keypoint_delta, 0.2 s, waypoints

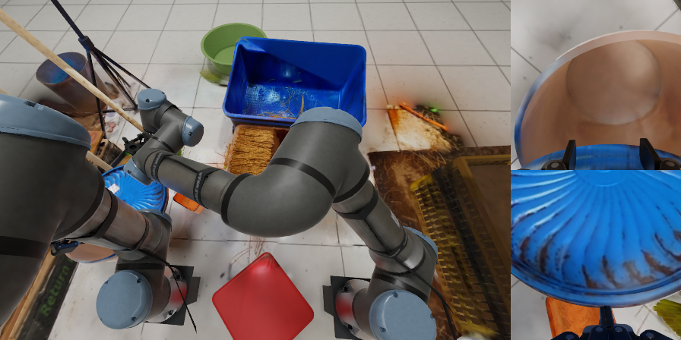R -370 705 349, -25 93 -26, -70 2 71, 0. L -602 701 120, 20 97 17, -68 1 73, 60. Camera 1015, -2 89 45, 100 3 0

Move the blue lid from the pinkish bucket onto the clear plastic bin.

R520496502497500500497500501 L519501513507500497499500502
